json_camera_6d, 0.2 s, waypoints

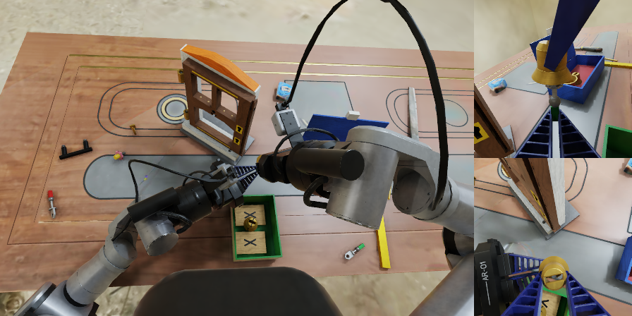R 71 6 599, -35 -12 93, 92 -24 32, 27. L 51 30 661, 84 -39 37, 48 85 -19, 9. Camera 723, 9 -43 -90
{"right": {"position": [0.071, 0.006, 0.599], "rotation": [-0.185, -0.963, -0.194, 0.917, -0.240, 0.319], "gripper": 0.027}, "left": {"position": [0.051, 0.030, 0.661], "rotation": [0.241, -0.344, -0.907, 0.484, 0.853, -0.195], "gripper": 0.009}}

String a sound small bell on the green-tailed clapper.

{"right": {"position": [0.067, 0.013, 0.613], "rotation": [-0.186, -0.965, -0.185, 0.917, -0.238, 0.319], "gripper": 0.000}, "left": {"position": [0.051, 0.030, 0.662], "rotation": [0.241, -0.346, -0.907, 0.484, 0.853, -0.197], "gripper": 0.000}}
